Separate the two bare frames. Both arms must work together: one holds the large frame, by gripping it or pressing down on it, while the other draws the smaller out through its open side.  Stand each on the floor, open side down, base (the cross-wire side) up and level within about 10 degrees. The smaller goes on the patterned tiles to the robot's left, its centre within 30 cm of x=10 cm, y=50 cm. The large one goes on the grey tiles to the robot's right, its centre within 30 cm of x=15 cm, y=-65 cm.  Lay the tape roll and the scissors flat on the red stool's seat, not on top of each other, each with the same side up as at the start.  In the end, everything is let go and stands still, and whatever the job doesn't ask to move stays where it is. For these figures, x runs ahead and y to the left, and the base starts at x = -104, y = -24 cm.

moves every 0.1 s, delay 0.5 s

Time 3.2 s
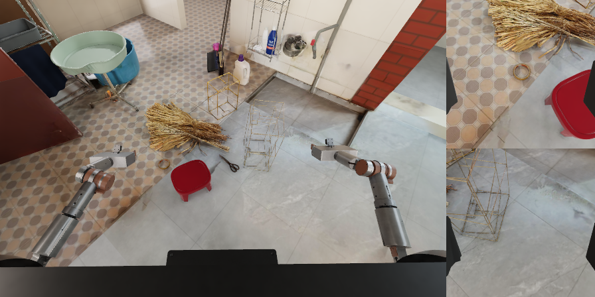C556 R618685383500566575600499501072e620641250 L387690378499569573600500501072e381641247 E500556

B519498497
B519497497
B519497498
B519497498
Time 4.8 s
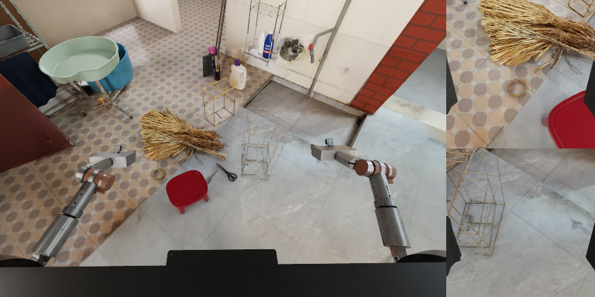C556 R618685383500566575600499501072e620641250 L387690378499569573600500501072e381641247 E500556

B519497497
B519498498
B519498498
B519498498
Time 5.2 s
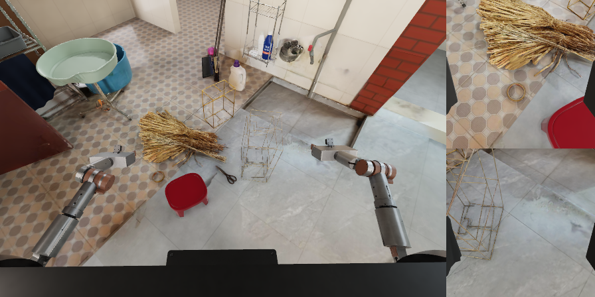C556 R618685383500566575600499501072e620641250 L387690378499569573600500501072e381641247 E500556

B520498497
B520498497
B520498497
B520498497
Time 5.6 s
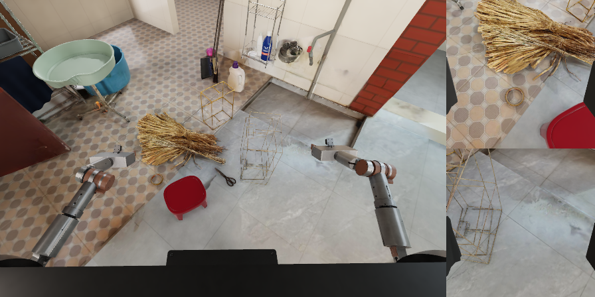C556 R618685383500566575600499501072e620641250 L387690378499569573600500501072e381641247 E500556

B519498498
B519498498
B519498498
B519498497
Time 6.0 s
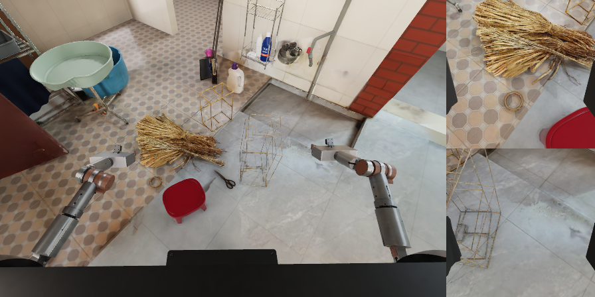C556 R618685383500566575600499501072e620641250 L387690378499569573600500501072e381641247 E500556

B519498497
B519497497
B519497497
B519497498
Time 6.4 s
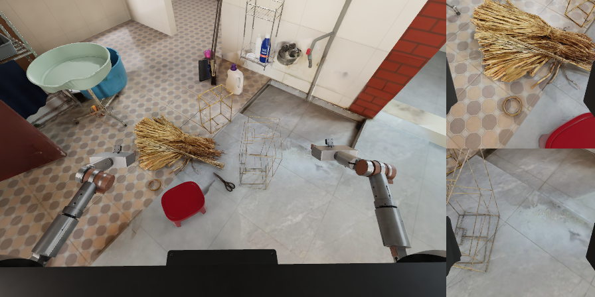C556 R618685383500566575600499501072e620641250 L387690378499569573600500501072e381641247 E500556

B520498498
B520498497
B520498497
B519498497
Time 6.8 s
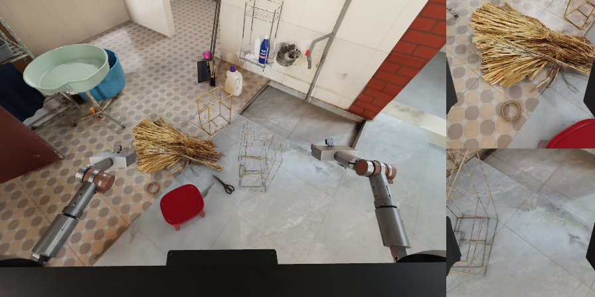C556 R618685383500566575600499501072e620641250 L387690378499569573600500501072e381641247 E500556

B519498497
B519498498
B519498498
B519498497
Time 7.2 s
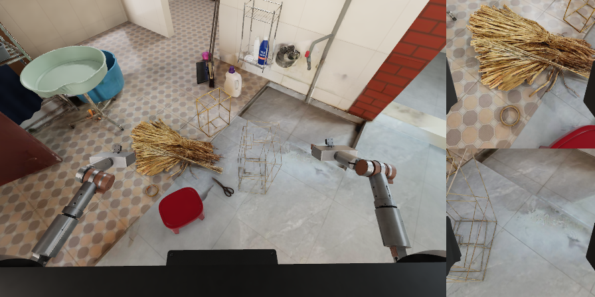C556 R618685383500566575600499501072e620641250 L387690378499569573600500501072e381641247 E500556

B519498497
B519498497
B520498497
B520498498
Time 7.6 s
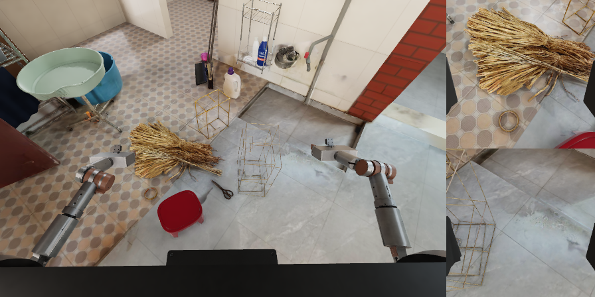C556 R618685383500566575600499501072e620641250 L387690378499569573600500501072e381641247 E500556

B520498498
B519497498
B519497497
B519497497
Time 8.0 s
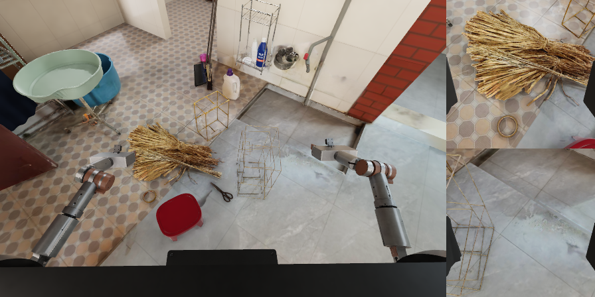C556 R618685383500566575600499501072e620641251 L387690378499569573600500501072e381641247 E500556

B514498498
B510499499
B505499499
hold
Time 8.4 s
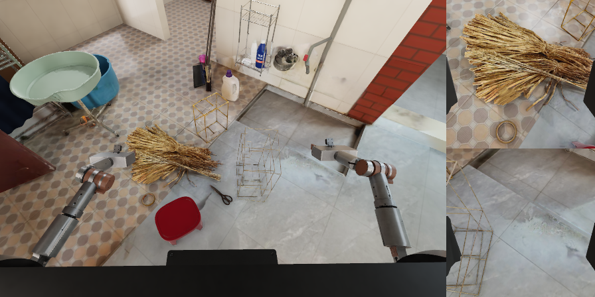C556 R618685383500566575600499501072e620641250 L387690378499569573600500501072e381641247 E500556

hold
hold
hold
R496498501499500502460 L509495500499501497460
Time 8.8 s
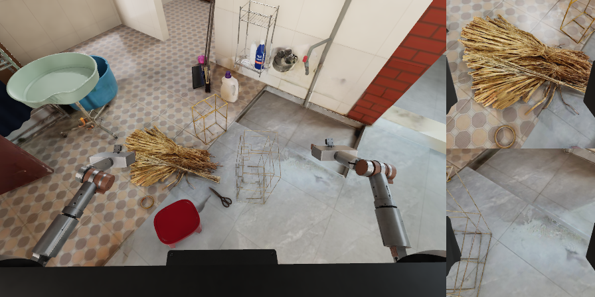C556 R618685383500566575600499501072e620641250 L387690378499569573600500501072e381641247 E500556

R493495501497499505460 L518491500497503494460
R491493502496499507475 L536483501495505488472
R492492503496499507492 L549476501493507483489
R487488504494499510500 L557471503493508481495
R483485504492499512500 L558470502492508480500
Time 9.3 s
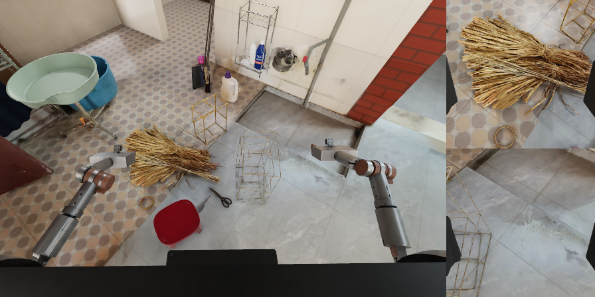C556 R617685383500567575600499501062e621641251 L387690378500569572600500500063e381641248 E500556

R481482506492498514500 L559469502492509480500
R480482506492498514500 L558469503492509480500
R481482506491499514500 L559470502492508480500
R480482506491498515500 L559470502492508480500
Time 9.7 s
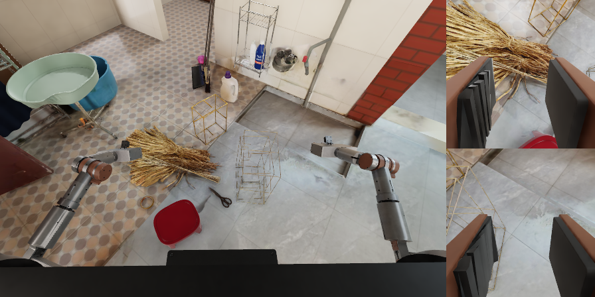C556 R613682383491571569599510502030e622640255 L404682377520573565598479494027e378640254 E500556

R480482506492498515500 L559470502492508480500
R481482506491499515500 L558469502492508480500
R481482506491499514500 L559469501492508479500
R481482506492498514500 L559469502491508479500
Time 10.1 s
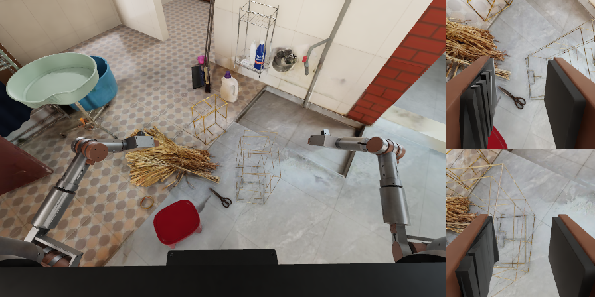C556 R604676385475576559595530502029e623639266 L429670378550570552585450486026e377638266 E500556

R485486504494498511500 L559470502491508480500
R489490504495499508500 L559469502492508480500
R491492503496500506500 L559469501492508479500
R492492502497500506500 L559469501491508479500
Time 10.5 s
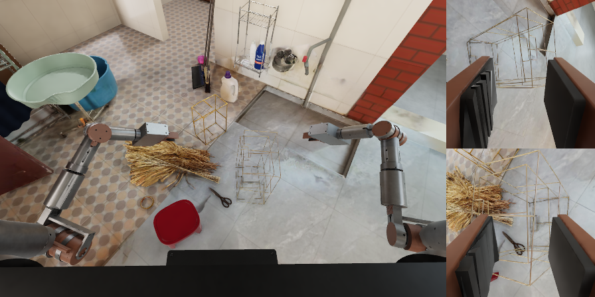C556 R596669386456576547586551498029e623636277 L455657378574556536564425485026e383635278 E500556

R496496501498500503500 L557470501491508481500
L555470501492508481500
L540477501494506486500
L526484501496503491500e509485517
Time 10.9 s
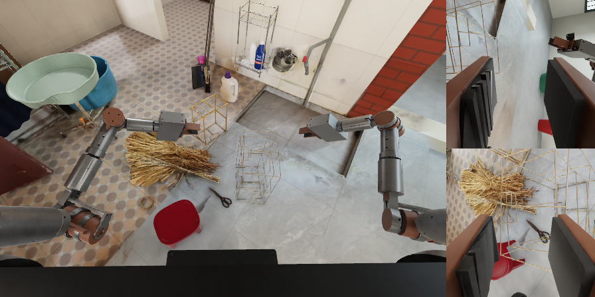C556 R590664387444573539578562494029e622633285 L480645378592534520537407490026e394631289 E500556

L512493501499501496500e499493510
L503500500
hold
hold
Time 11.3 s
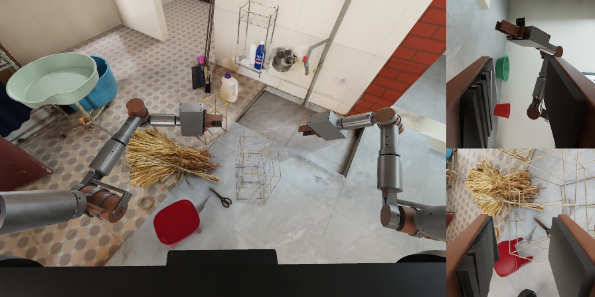C556 R588662388442572538575565493029e621632287 L502634379599509506509400499026e407624300 E500556

hold
R500507500e500507500 L500507500e500506501
R500514500e500514500 L500514500e500513501
R499518500e500518500 L499518500e500518501
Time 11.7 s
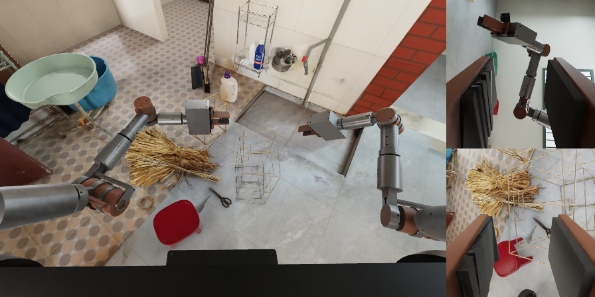C556 R588662388442572538575565493029e621633287 L507631379600503504503400501026e409621303 E500556

R500518500e500519500 L500518500e500518500
R500518500e500519500 L500518500e500518501
R500518500e500519500 L500518500e500518501
R500518500e500518500 L500518500e500518501
R500518500e500518500 L500519500e500518501
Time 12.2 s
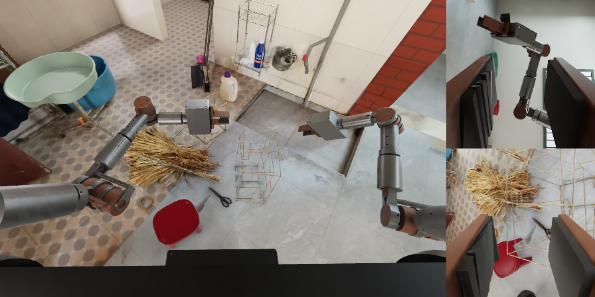C556 R588662388442572538575565493029e621632287 L507630379600503504503400501026e409620303 E500556

R500518500e500518500 L500518500e501518501
R500518500e500518500 L500518500e501518501
R500518500e500518500 L500518500e500518501
R500518500e500518500 L500518500e500518501
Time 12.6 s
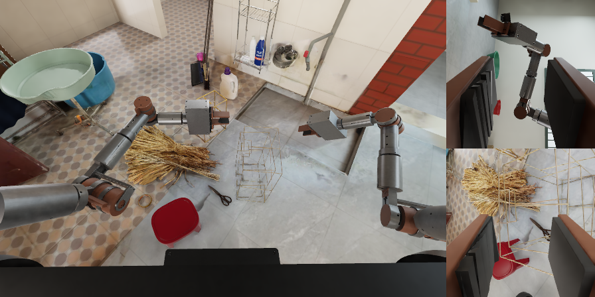C556 R588662388442572538575565493029e621632287 L507631379600503504503400501026e409620303 E500556

R500518500e500518500 L500518500e500518501
R500519500e500519500 L500518500e500518501
R500519500e500519500 L500518500e501518501
R500518500e500518500 L500519500e501518501
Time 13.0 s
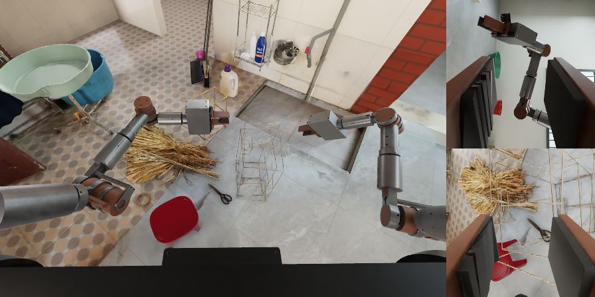C556 R588662388442572538575565493029e621632287 L507631379600503504503400501026e409621303 E500556

R500518500e500518500 L500518500e500518501
R500518500e500518500 L500518500e500518501
R500518500e500518500 L500519500e500518501
R500518500e500518500 L500518500e501518501
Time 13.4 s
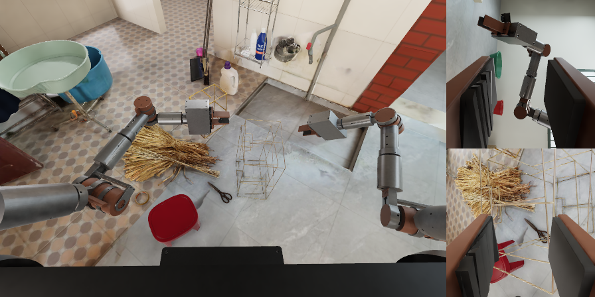C556 R588662388442572538575565493029e621632287 L507631379600503504503400501026e409620303 E500556

R500518500e500518500 L500518500e501518500
R500518500e500518500 L500518500e500518501
R500518500e500518500 L500518500e500518501
R500518500e500519500 L499518500e500518501
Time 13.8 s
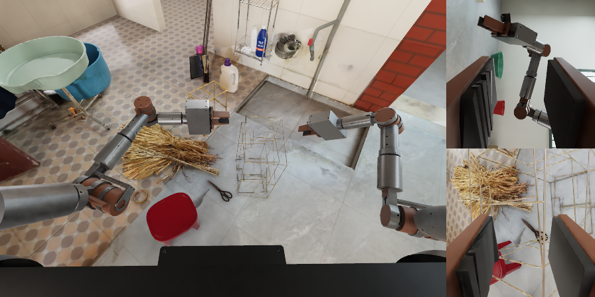C556 R588662388442572538575565493029e621632287 L507631379600503504503400501026e409620303 E500556

R500518500e500519500 L500518500e500518501
R500518500e500519500 L500519500e501518501
R500518500e500518500 L500519500e501518501
R500518500e501518500 L500518500e500518501
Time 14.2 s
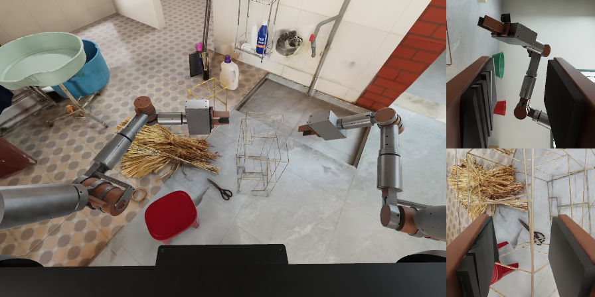C556 R588662388442572538575565493029e621632287 L507631379600503504503400501026e409621303 E500556

R500518500e500518500 L500518500e500518501
R500518500e500518500 L500518500e500518501
R500518500e500518500 L500518500e500518501
R500519500e500519500 L500518500e501518501
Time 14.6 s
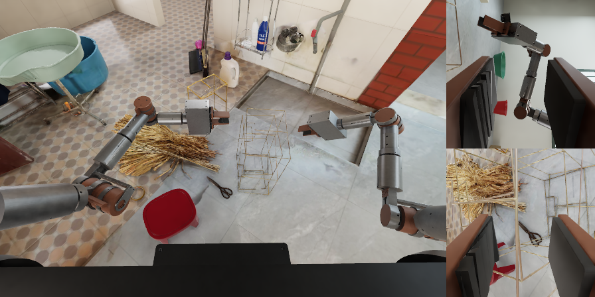C556 R588662388442572538575565493029e621632287 L507631379600503504503400501026e409621303 E500556

R500518500e500518500 L500518500e501518500
R500518500e500518500 L500518500e500518501
R500518500e500518500 L500518500e500518501
R500518500e500518500 L500519500e500518501
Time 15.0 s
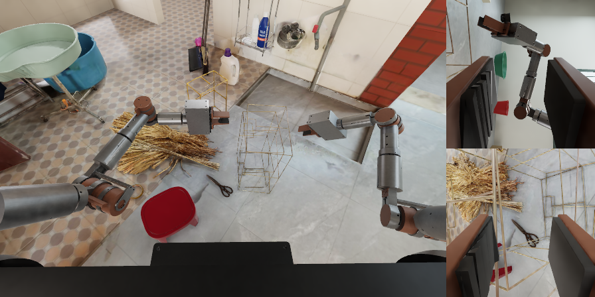C556 R588662388442572538575565492029e621632287 L507631379600503504503400501026e409621303 E500556

R500518500e500518500 L500518500e500518501
R500518500e500518500 L500518500e500518501
R500518500e500519500 L500518500e501518501
R500518500e500518500 L500519500e501518501
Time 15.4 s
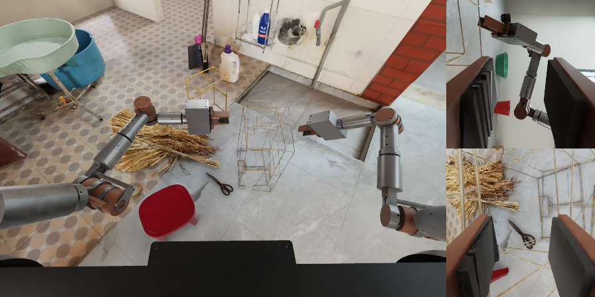C556 R588662388442572538575565492029e621632287 L507631379600503504503400501026e409621303 E500556

R500518500e500518500 L500518500e500518501
R500518500e500518500 L500518500e500518501
R500518500e500519500 L500519500e501518501
R500518500e500519500 L500518500e500518501
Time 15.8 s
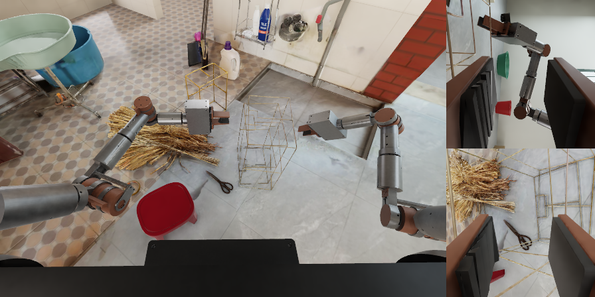C556 R588662388442572538575565492029e621632287 L507631379600503504503400501026e409620303 E500556

R500518500e500518500 L500518500e500518501
R500518500e500518500 L499519500e500518500
R500518500e500518500 L500518500e500518501
R500518500e500518500 L500518500e500518501
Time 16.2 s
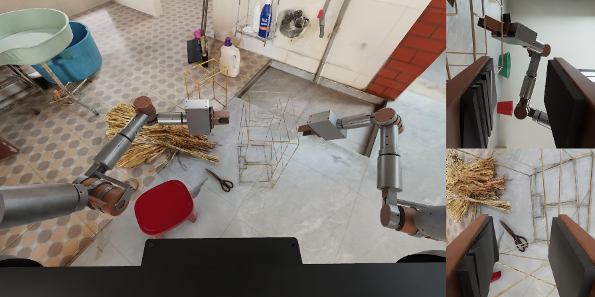C556 R588662388442572538575565492029e621632287 L507631379600503504503400501026e409620303 E500556

R500518500e500519500 L500518500e501518501
R500518500e500519500 L500518500e501518501
R500518500e500518500 L500518500e500518501
R500512500e500512500 L500512500e500512501
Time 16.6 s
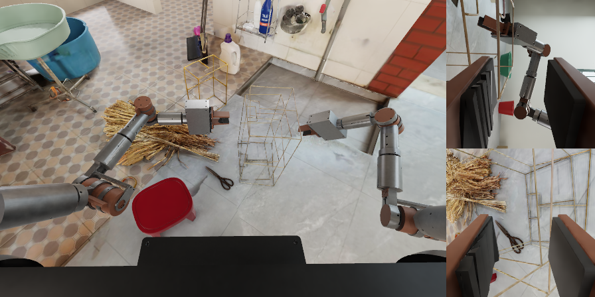C556 R588662388442572538575565492029e621632287 L507631379600503504503400501026e409621303 E500556

R500506500e500506500 L500506500e501506501
R500503500e500504500 L500503500e501504500
R500503500e501505501 L500503500e500504501
R500503500e501506501 L500503500e500506500
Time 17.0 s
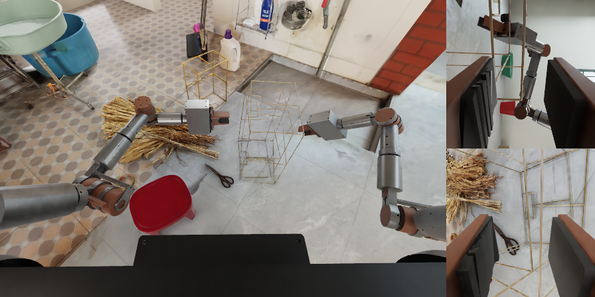C556 R588662388442572538575565492029e621632287 L507631379600503504503400501026e409620303 E500556

R500503500e500505500 L500504500e500505500
R500503500e500504500 L500503500e500503501
R500503500e500505500 L500503500e500505500
R500502500e501505501 L500503500e500506500
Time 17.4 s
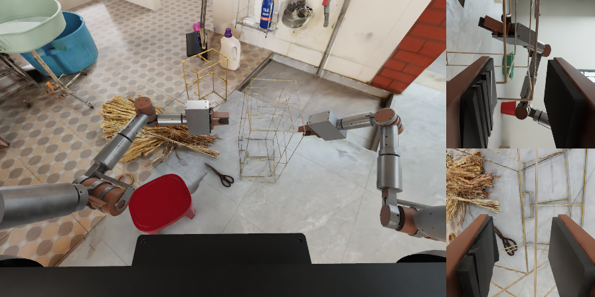C556 R588663388441572538575565492029e621632287 L507631379600503505503400501026e409620303 E500556

R500503500e500505500 L500503500e500504501
R500503500e500503500 L500503500e500503501
R500503500e500504500 L500503500e500504500
R500503500e501505500 L500503500e500505500
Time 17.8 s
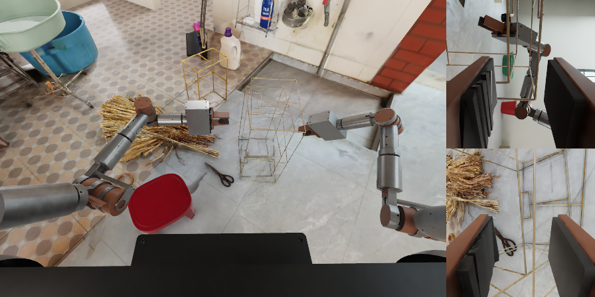C556 R588663388441572538575565492029e621632287 L507631379600503504503400501026e409620303 E500556

R500503500e501506501 L500503500e500506500
R500504500e500505500 L500504500e500505500
R500503500e500504500 L500503500e500503501
R500503500e500505500 L500502500e500504500
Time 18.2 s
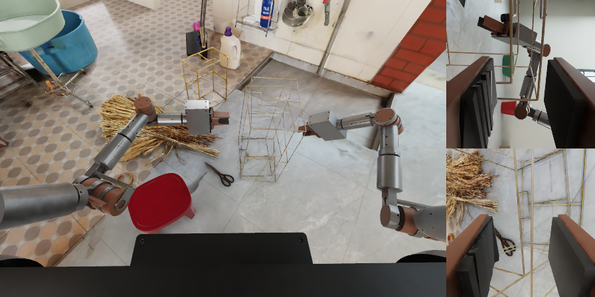C556 R588663388442572538575565492029e621633287 L507631379600503504503400501026e409621303 E500556

R500503500e500505501 L500503500e500505500
R500503500e500505500 L500504500e500504501
R500502500e500504500 L500502500e500503501
Re500504500 Le501503500
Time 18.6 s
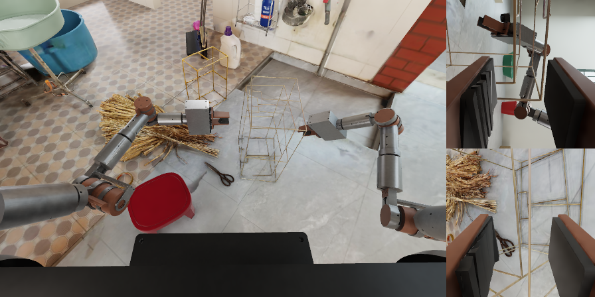C556 R588663388442572538575565492029e621633287 L507631379600503504503400501026e409621303 E500556

Re501504500 Le501503500
Re501504500 Le500503500
Re500504500 Le500503500
Re500504500 Le500503500
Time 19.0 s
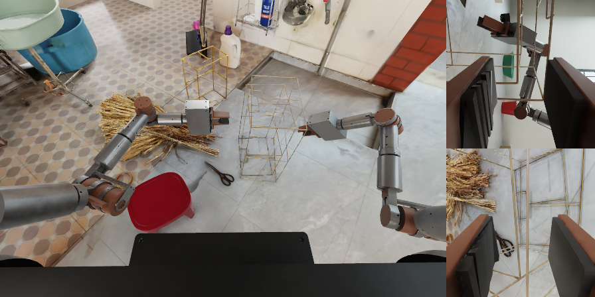C556 R588663388442572538575565492029e621632287 L507631379600503504503400501026e409620303 E500556

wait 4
R496506502500500500493 L507501500500500500489
R492512505500500501493 L514502500500500500489
R486522509 L526502499
R482528513500499500500 L536502498
R484523510 L530501498e511488511
R489515507 L521501498499501499500e504490511
R495507504 L509502499
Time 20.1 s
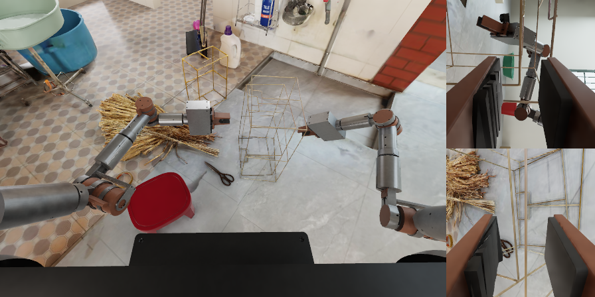C556 R588665389441572538575565492024e620632287 L509632379600503505503400501018e410620304 E500556

R498502501 L502500500
hold
hold
hold
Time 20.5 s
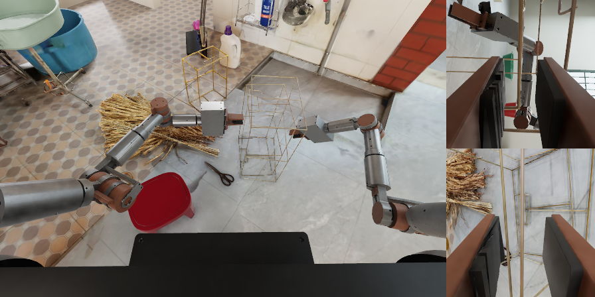C556 R582674393441572537575566493022e616632289 L521633379600503504503400501016e416616306 E500556

R497504502 L506500501
R494508504 L511500501
R491510506 L515499500
R490512507 L517500500500500501500
R490511506501500500500 L516500501e504491508
R491509505 L514499501e502491509
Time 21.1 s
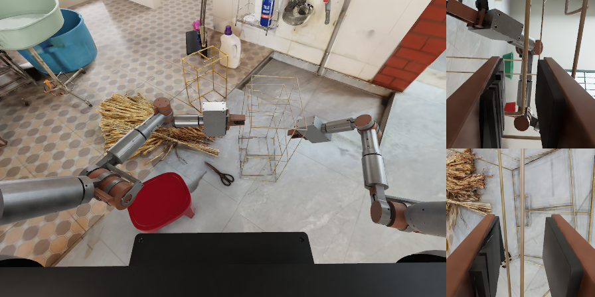C556 R581676394441572537575566493022e614632290 L523633379600503504503400501016e417614308 E500556

R495505502500500501478 L508500500500500500484
R499501501500500501478 L502500500500500500484
R500500500500500500495 L500500500500500500495
R500501500500500499495 L500500500500500500495
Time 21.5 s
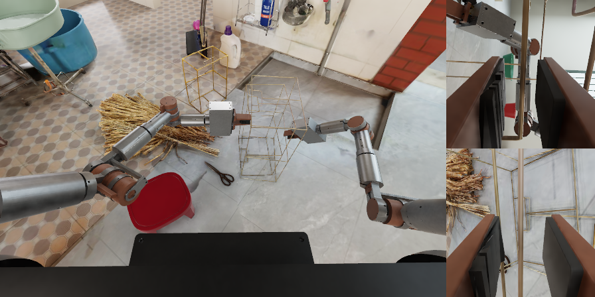C556 R577680396441571538575566493022e612631291 L529633379600503504503400502016e420611310 E500556

R500501500500500500495 L500501499499500500495
hold
hold
hold
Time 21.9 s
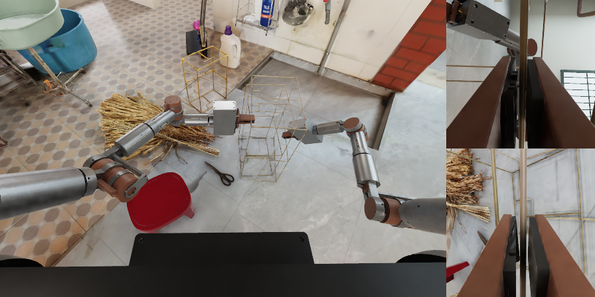C556 R575681397441571538575566493006e611631292 L531633379600503504503400500005e421609312 E500556

hold
R501496500 L494494500
R503492500 L489488500
R505492500 L482486500
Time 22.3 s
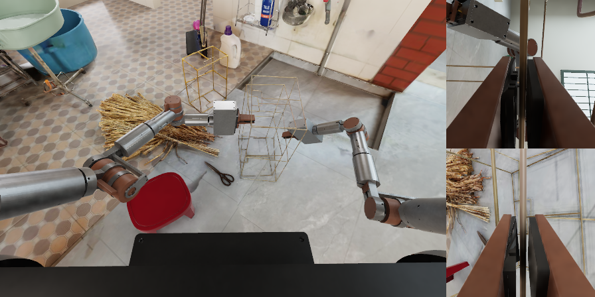C556 R575681397441571538575566493006e611631292 L531633379600503504503400500005e420609312 E500556

R507493501 L477486500
R508494501 L470488500
R508495501 L466491500e464512497
R508496500 L461496500502499499495e462511497
R508497500 L456499499
R507499500 L454500500
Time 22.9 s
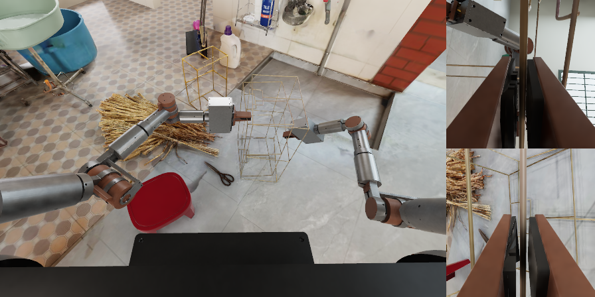C556 R577679396441571537575566494006e612631292 L525626379600503504503400503005e413614310 E500556

R506500500 L454502500
R505500500 L453499500
R503500501 L453497500
R502500501 L463481501e479502495
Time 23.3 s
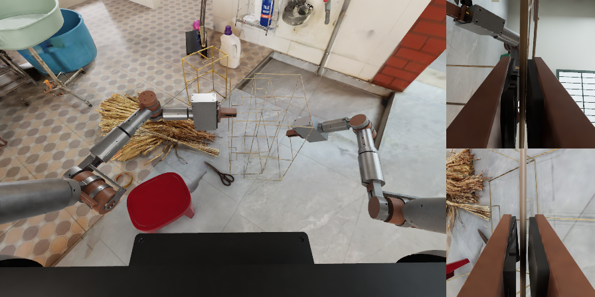C556 R580678396441571537575566494006e614630292 L511624379600503504502400502005e401618308 E500556

L474465501e484499499
L482447501
L486438500502500499495
R504492497499501497495 L480436503
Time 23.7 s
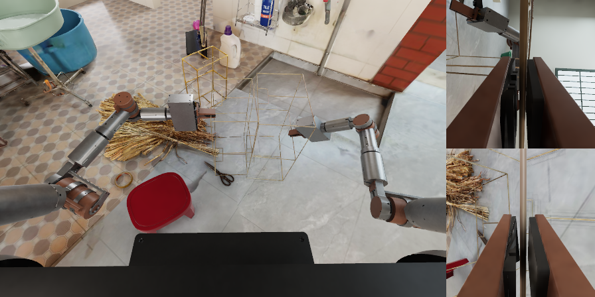C556 R582677397441571537575566494006e615630292 L492623378600503504502400502005e388621305 E500556

R507484494499500493495 L472439506502499500495
R512474490499500486495 L457455512502496500495
R516468487499500481495 L446470516502495499495e477492499
R516469487499500480495 L437486520502494499495e478496494
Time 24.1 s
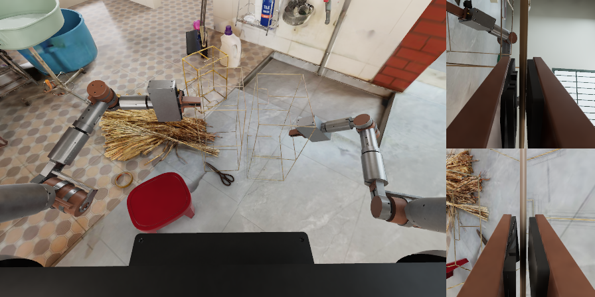C556 R582677397441571537575566494006e616630292 L482606378600502504502400503005e379619305 E500556

R515474487499500479495 L434495521502493498495
R512479488499500479495 L432498522502492499495
R510483488498500479495 L433499521502492499495
R508488488498500479495 L432498520502490499495
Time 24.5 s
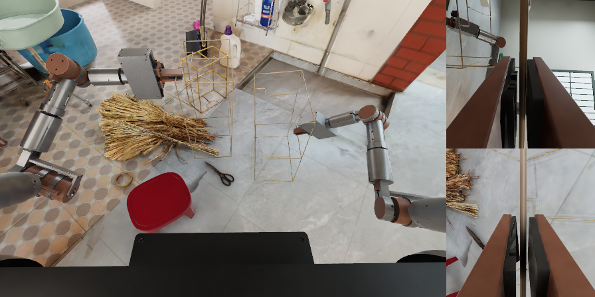C556 R588667392455582536586550492006e619630293 L464583382600501508501400503005e368613309 E500556

R506491490499499480495 L431498519502489499495
R504496490499499480495 L431499516502488499495
R502499491499500479495 L431500515502486498495e485504484
R500504491498500479495 L430500513503484498495e488508480
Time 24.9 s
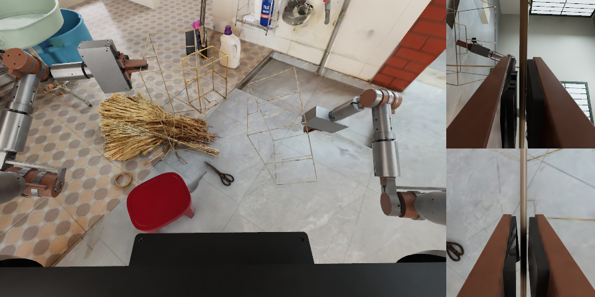C556 R593659387480592533596525490006e622627295 L440581390599499517499400502005e359611306 E500556

R498508492498500480495 L430499511503482498495
R496514493498500480495 L430500509503480498495
R494518492498499479495 L430501508503479498495
R492522493498499479495 L429502506503478499495
